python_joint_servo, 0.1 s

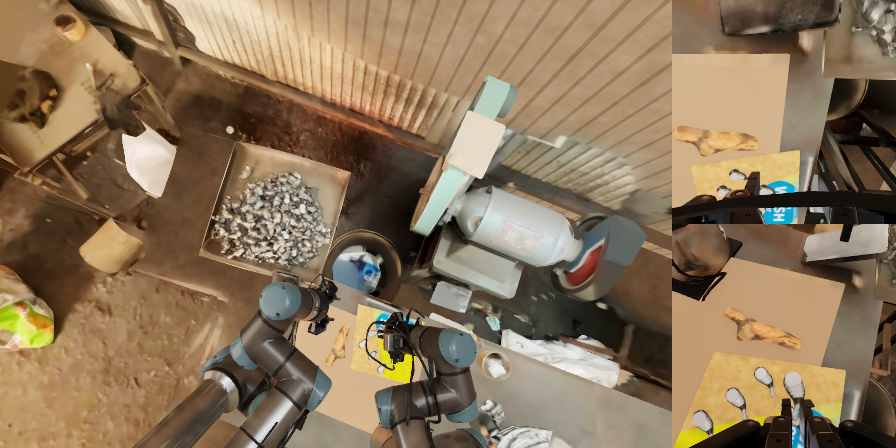R joints -55 -74 -144 -45 114 -256, 283 -18 102, -13 40 -91, 93 37 3, 10. L joints 73 -122 142 -121 -108 65, 294 142 159, 9 -36 -93, 99 11 5, 52. Camera 301 143 1234, 20 7 -98, 38 -92 1
right.servo_j([-0.967, -1.300, -2.505, -0.777, 1.985, -4.475])
right.gripper.move(0.010)
left.servo_j([1.274, -2.122, 2.474, -2.117, -1.889, 1.140])
left.gripper.move(0.052)

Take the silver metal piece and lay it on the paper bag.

right.servo_j([-1.155, -1.503, -2.363, -1.112, 2.085, -5.069])
right.gripper.move(0.000)
left.servo_j([1.490, -2.023, 2.331, -1.956, -1.920, 1.373])
